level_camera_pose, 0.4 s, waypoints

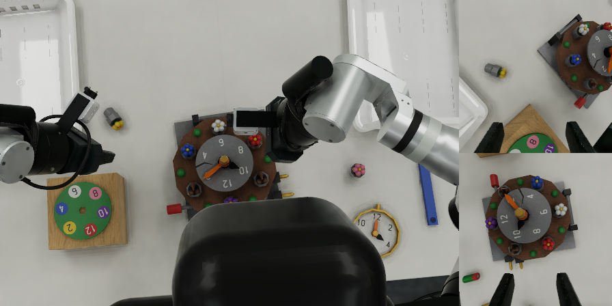R 80 972 213, -34 94 -5, 1 5 100, 45. L -258 987 194, 41 89 19, 81 -26 -53, 63. Camera 1181, 0 98 19, 100 0 0
R520743303466594495501505600045 L435747299541589519581474447063

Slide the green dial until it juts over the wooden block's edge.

R499750296496600499486500599033 L427759292512599512599489488050
